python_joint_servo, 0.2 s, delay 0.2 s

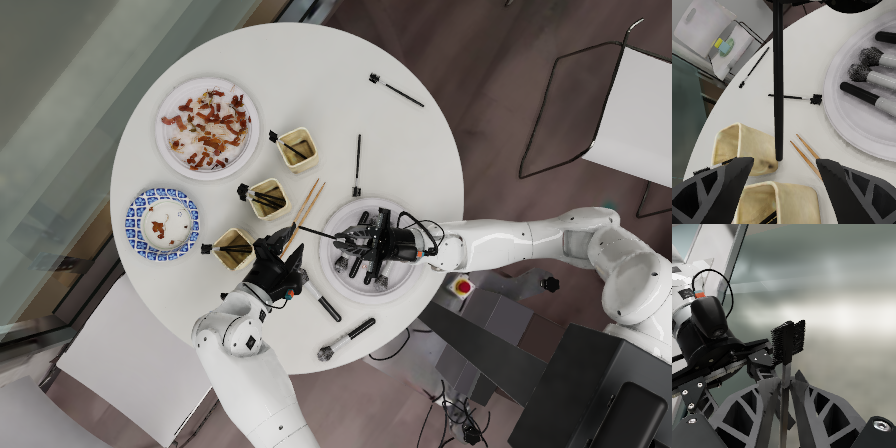R joints -92 -64 55 -96 -3 -35 -22, 463 -49 248, 80 37 48, 32 -93 19, 4. L joints 1 -66 24 -50 -40 -45 -46, 541 -11 197, -2 -80 -60, -61 49 -63, 41. Camera 457 -30 1112, 3 -5 -100, -87 -49 0
right.servo_j([-1.603, -1.114, 0.961, -1.675, -0.044, -0.606, -0.385])
right.gripper.move(0.004)
left.servo_j([0.010, -1.158, 0.418, -0.880, -0.690, -0.783, -0.802])
left.gripper.move(0.041)

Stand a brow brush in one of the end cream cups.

right.servo_j([-1.625, -0.995, 0.999, -1.827, 0.124, -0.447, -0.303])
right.gripper.move(0.000)
left.servo_j([-0.010, -1.089, 0.420, -1.003, -0.723, -0.649, -0.768])
left.gripper.move(0.042)
